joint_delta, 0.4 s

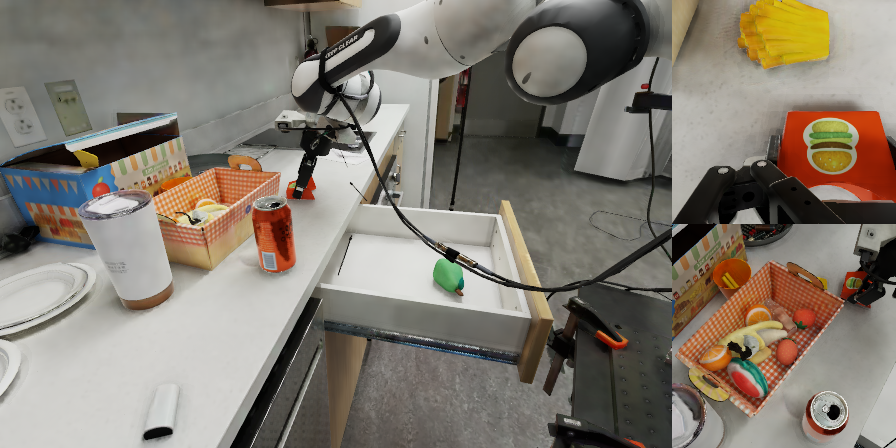R joints -3 58 -17 -61 40 130 116, 836 -135 208, 34 20 -92, 53 -85 0, 73. Camera 301 501 547, 49 -73 -47, -84 -54 -3

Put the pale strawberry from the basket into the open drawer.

R500497500499498493504515
